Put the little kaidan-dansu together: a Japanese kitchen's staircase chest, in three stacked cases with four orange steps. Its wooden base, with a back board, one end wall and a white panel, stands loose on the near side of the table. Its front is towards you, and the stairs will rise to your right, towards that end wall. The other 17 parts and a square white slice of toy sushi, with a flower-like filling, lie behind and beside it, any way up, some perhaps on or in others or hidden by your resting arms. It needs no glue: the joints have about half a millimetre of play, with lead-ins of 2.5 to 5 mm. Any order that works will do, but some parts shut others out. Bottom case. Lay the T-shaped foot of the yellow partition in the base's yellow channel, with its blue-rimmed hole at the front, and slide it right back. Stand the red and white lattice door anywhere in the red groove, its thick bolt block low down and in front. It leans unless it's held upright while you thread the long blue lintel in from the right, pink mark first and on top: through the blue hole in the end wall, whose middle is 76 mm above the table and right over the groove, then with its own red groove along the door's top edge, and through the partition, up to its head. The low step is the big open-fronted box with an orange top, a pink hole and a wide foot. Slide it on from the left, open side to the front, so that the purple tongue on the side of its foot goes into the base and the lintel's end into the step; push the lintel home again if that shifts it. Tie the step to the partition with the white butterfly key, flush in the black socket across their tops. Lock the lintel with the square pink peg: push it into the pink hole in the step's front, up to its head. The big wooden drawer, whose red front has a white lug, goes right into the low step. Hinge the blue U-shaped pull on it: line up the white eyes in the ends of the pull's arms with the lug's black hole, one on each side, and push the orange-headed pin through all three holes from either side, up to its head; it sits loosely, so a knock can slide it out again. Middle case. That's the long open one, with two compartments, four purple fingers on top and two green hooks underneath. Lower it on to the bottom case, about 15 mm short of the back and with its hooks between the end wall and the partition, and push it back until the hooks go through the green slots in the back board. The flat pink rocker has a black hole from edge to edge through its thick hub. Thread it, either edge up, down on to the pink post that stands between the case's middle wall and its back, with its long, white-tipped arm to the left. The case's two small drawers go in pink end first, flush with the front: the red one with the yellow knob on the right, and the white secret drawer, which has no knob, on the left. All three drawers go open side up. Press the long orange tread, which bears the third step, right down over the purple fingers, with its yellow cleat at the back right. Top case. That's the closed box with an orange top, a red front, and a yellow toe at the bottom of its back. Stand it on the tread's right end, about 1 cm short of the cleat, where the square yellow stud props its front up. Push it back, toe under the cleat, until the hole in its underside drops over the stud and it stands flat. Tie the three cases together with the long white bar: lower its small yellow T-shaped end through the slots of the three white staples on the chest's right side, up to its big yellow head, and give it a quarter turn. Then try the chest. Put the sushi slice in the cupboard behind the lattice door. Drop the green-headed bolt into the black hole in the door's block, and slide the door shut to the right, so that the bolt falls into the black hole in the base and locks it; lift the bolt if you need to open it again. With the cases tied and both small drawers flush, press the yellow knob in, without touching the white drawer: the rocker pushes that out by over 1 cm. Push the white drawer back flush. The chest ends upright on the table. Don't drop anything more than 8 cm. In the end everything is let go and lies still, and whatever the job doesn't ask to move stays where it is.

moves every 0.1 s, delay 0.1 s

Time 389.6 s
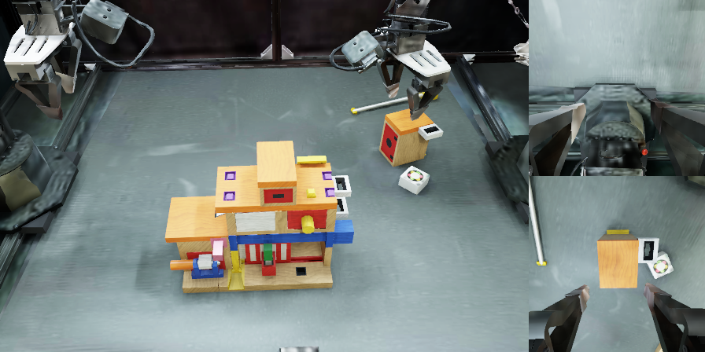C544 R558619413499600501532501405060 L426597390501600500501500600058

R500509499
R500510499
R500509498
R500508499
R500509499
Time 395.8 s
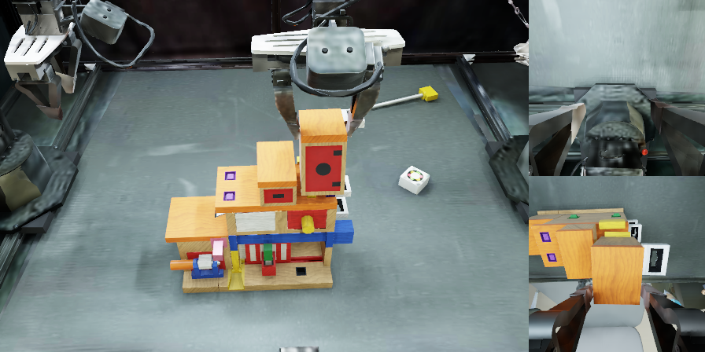C544 R516585353501598482600498499052 L426597390501600500501500600058

R502493497
R502493497
R502493497
R502494497
R502494498
R501494500
R501495500
R500496500
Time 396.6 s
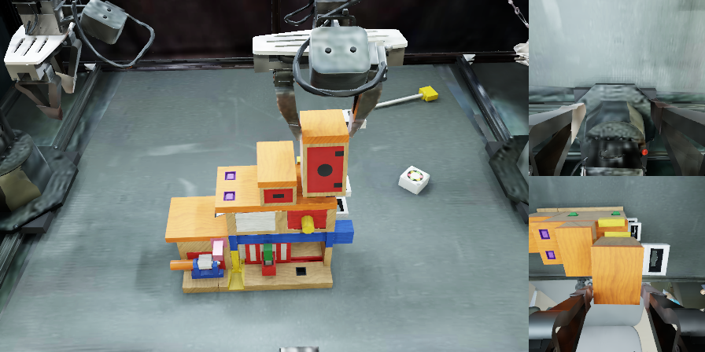C544 R517585353501598482600499500052 L426597390501600500501500600059

R500497500
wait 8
R499500503
R498501506500502500490
R497502506
R498503504500501500490
R497506504
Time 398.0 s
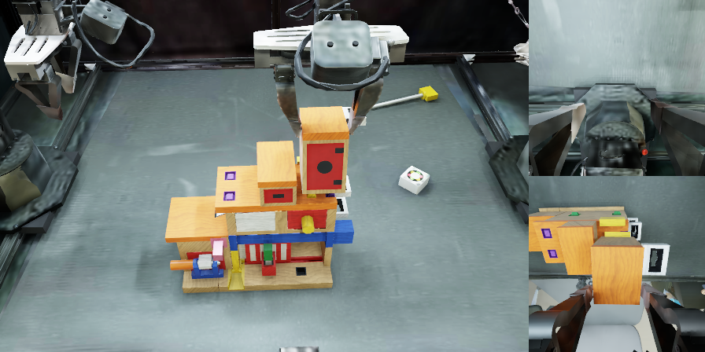C544 R517584353500598481600500500052 L426597390501600500501500600059

R497507503
R497510504
R498512504
R499511504500500499490
R500509505
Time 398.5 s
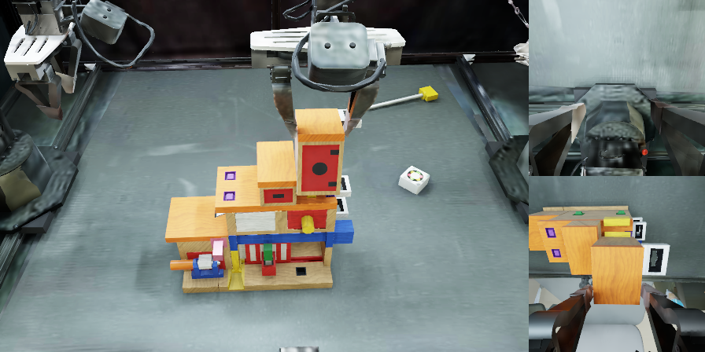C544 R515585353499598481600501500052 L426597390501600500501500600059

R501509505
R501509504
R501511503
R501511501
R501512500
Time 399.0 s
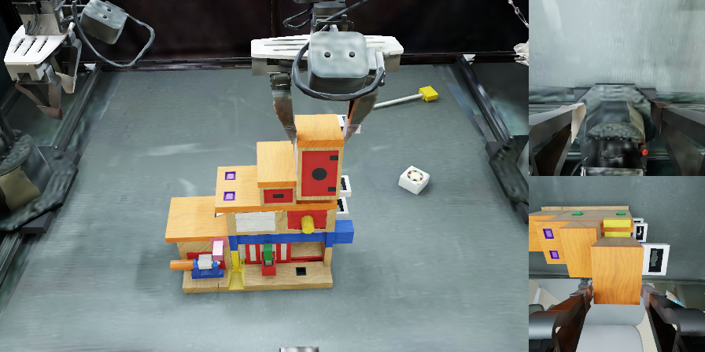C544 R515587353499598481600502500052 L426597390501600500501500600059

R501512499501500498490
R501510500
R501510500
R501510500
R501510500
R500500500500500500490
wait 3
R499498502
R497497504500501501490
R496496505
R497497505
R498498507501501499490
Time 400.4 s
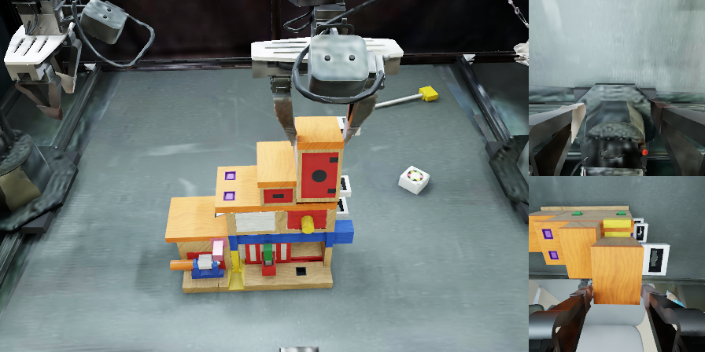C544 R515587353498598481600502500052 L426597390501600500501500600059

R499500509
R500503511501501498490
R499504510
R500505509502501498490
R499505509502501498490
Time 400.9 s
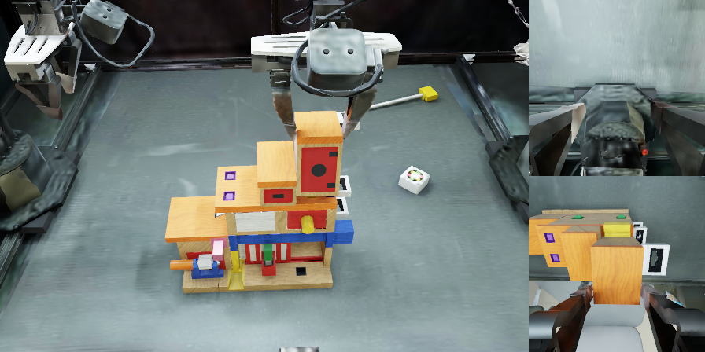C544 R515586354499598481600501500052 L426597390501600500501500600059

R498505506504501499490
R499505502506501499490
R498505499508501499490
R498504497507501499490
R498506498508501499490
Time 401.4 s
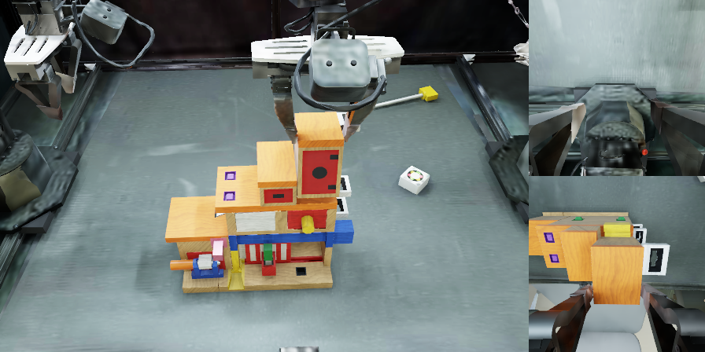C544 R516587353499599487600501502052 L426597390501600500501500600059

R498508499508501499490
R499509500508501499490
R499509500507501499490
R499506501504501499490
R499506502503501499490
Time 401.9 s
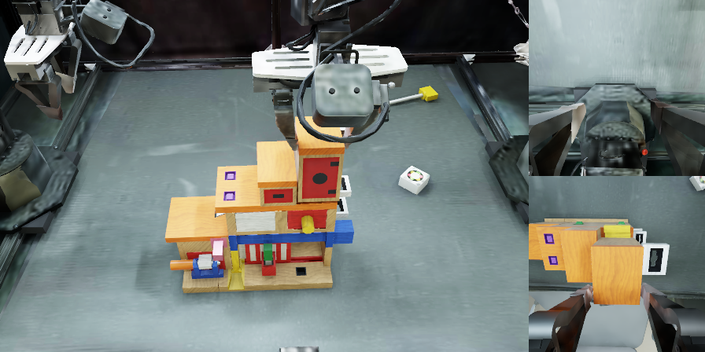C544 R516588352498600496600502502052 L426597390501600500501500600059

R499506502
R498506502
R499506503
R498506502
R499507502
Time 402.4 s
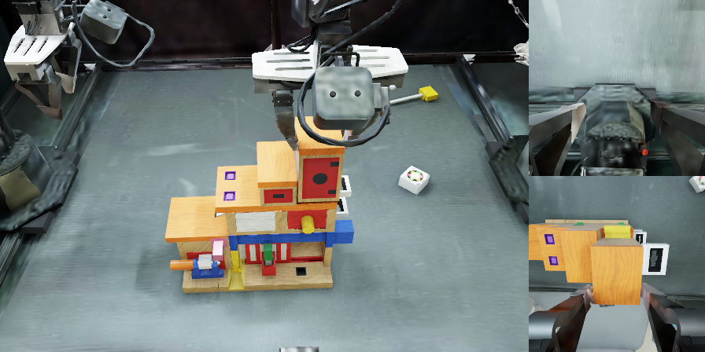C544 R516588352498600497600502502052 L426597390501600500501500600059

R500500500500500500490
hold
R500500500
hold
R500497502
R500496504500501501490
R500496504
R500496504497501501490
R500495505494501500490
R501494506491502500490
R502494506490501500490
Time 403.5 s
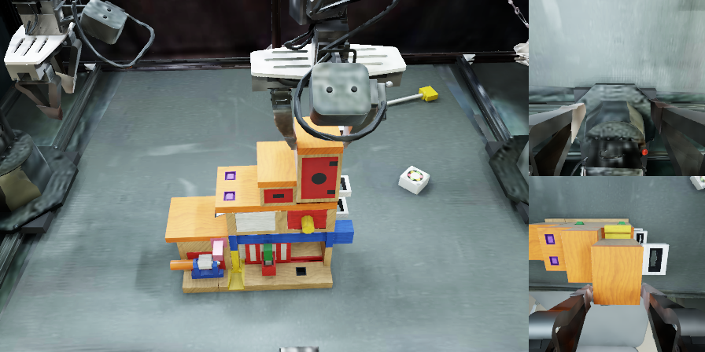C544 R515588352499600493600501501052 L426597390501600500501500600059

R502494502492501500490
R502494498494501500490
R503497497497500500490
R503500498498499500490
R502500499
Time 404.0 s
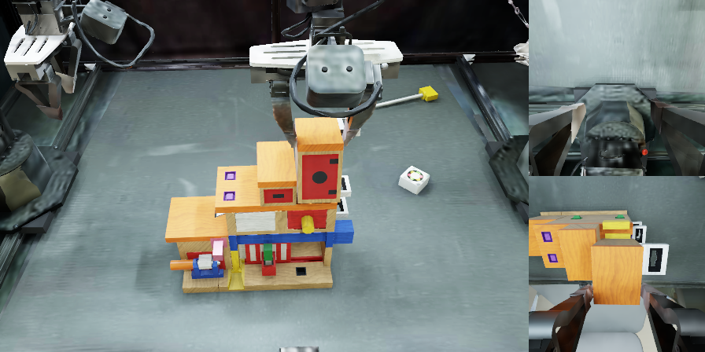C544 R515588352500599486600500500052 L426597390501600500501500600059

R502499499
R502499499
R502500499
R502500499
R502500499
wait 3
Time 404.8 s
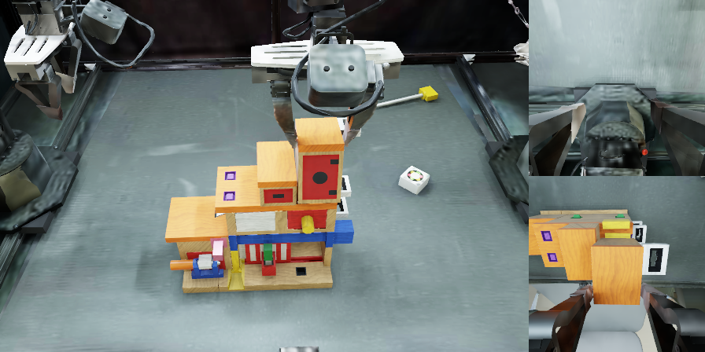C544 R516588352499599485600501500052 L426597390501600500501500600059

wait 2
R500500501
R500499503
R500499505
R499499507
R499499509
R499499512502501500490
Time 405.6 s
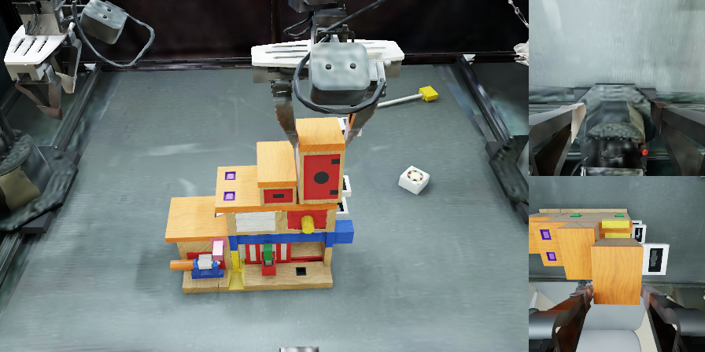C544 R516588352500599484600500501052 L426597390501600500501500600059

R499500508504501500490
R498501504506501501490
R497501497506500501490
R497501493507500501490
R496501493505500501490
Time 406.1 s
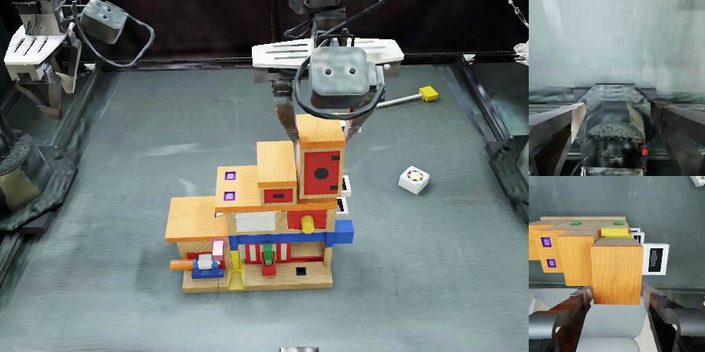C544 R516588354500599489600500501052 L426597390501600500501500600059

R497503496508500501490
R498506497510501500490
R498506498509501500490
R500500500500500500490
R500500500500500500490
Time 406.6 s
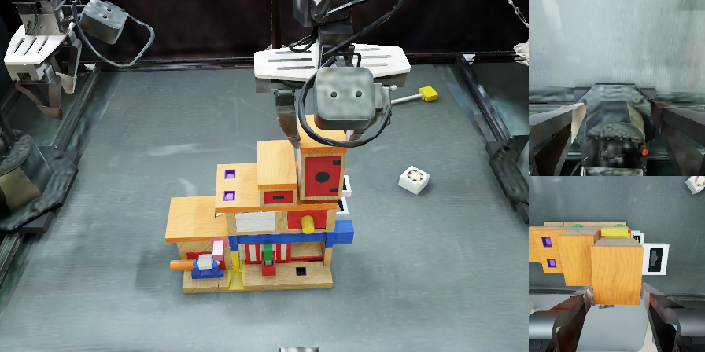C544 R516588352499600498600501501052 L426597390501600500501500600059

hold
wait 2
R499500500498500500490
R498498501495500500490
R498497501492500500490
R498495500491500501490
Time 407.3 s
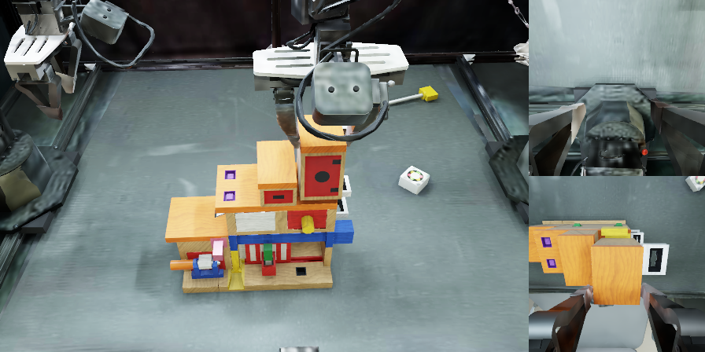C544 R516588353500600494600500501052 L426597390501600500501500600059

R499495498492500501490
R499495497494500501490
R498496501496500501490
R498498503
R498498504
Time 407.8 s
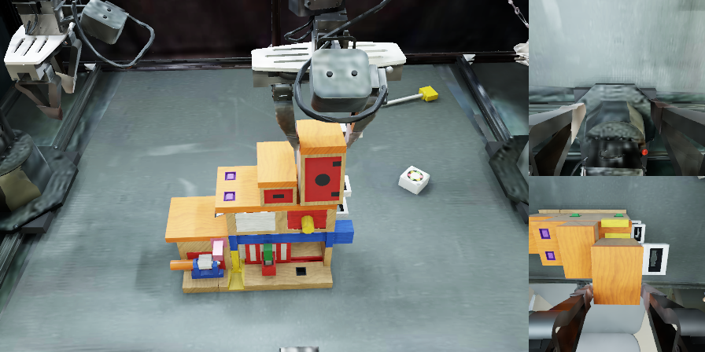C544 R516588351500599486600500502052 L426597390501600500501500600059

R498499503
R498499503
R498498503
R498498503
R498499503
R498498503
R499499502
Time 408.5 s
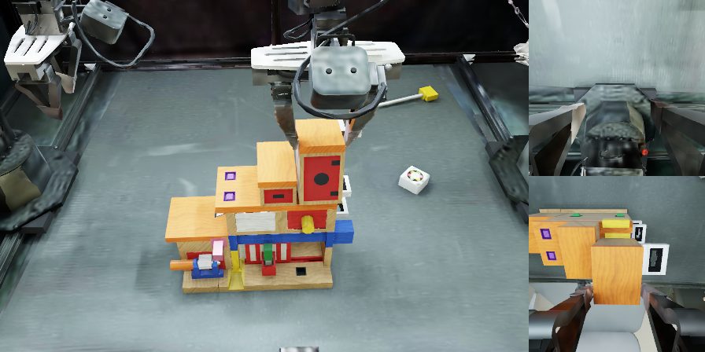C544 R516588352500599485600500502052 L426597390501600500501500600059

hold
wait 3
R500499502
R500499503
R500498505
R501498506
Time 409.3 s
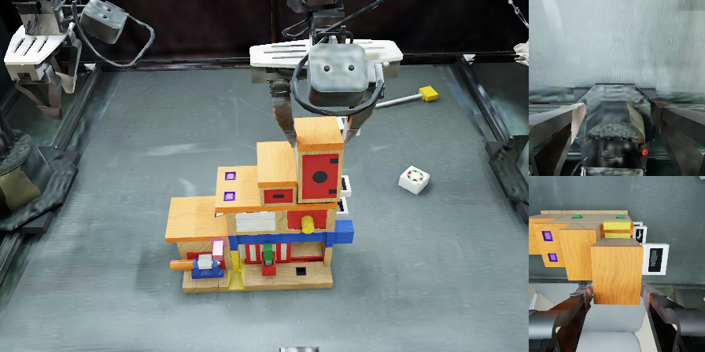C544 R515588353500599485600501501052 L426597390501600500501500600059

R500497503501499501490
R500495500503499501490
R500499497505499501490
R499501495506500501490
R499505494507501500490
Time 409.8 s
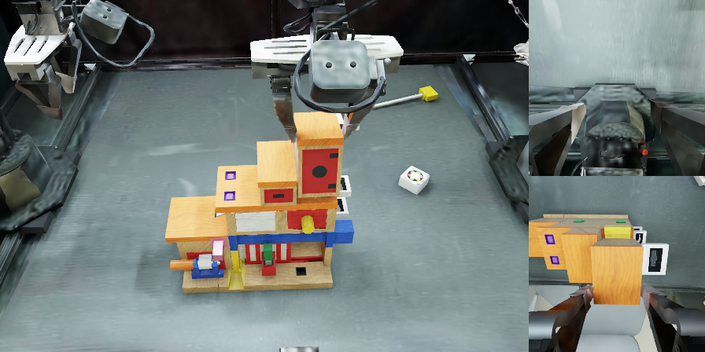C544 R515587354499599487600501502052 L426597390501600500501500600059

R498505495506501500490
R498506497507501500490
R499508498509501499490
R499507499509501499490
R498506499506500499490
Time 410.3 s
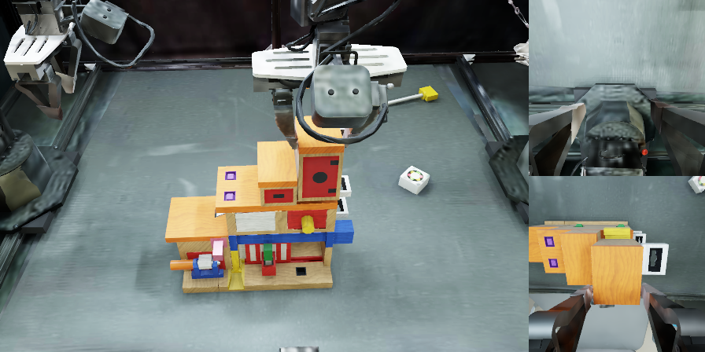C544 R516589353499600497600501502052 L426597390501600500501500600059

R498506499503500499490
R499506499
R499506499
R499506499
R500500500500500500490
hold
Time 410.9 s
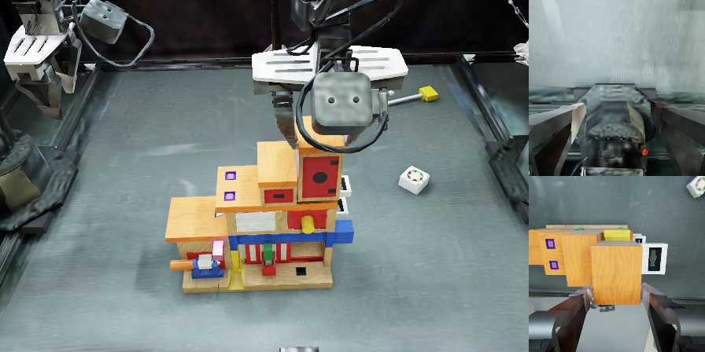C544 R516589353498600501600502502052 L426597390501600500501500600059

hold
hold
R500500499500500500514
R500501500500500500510
R500500500500500500509
hold
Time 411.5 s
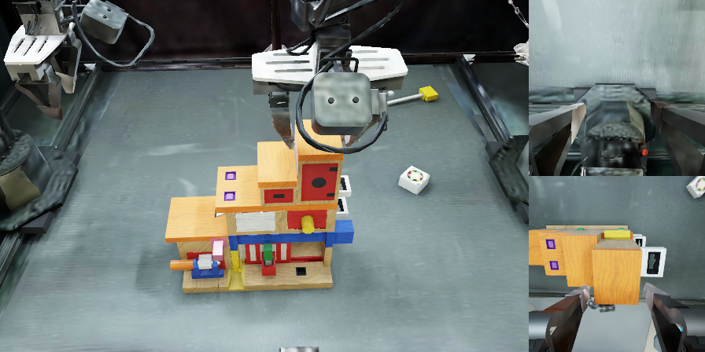C544 R516589353498600501600502502060 L426597390501600500501500600059

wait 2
R500498497500500501500
R499496495500499501500
R499486496
R500476495
R509476508498503502500
R517481520496507503500
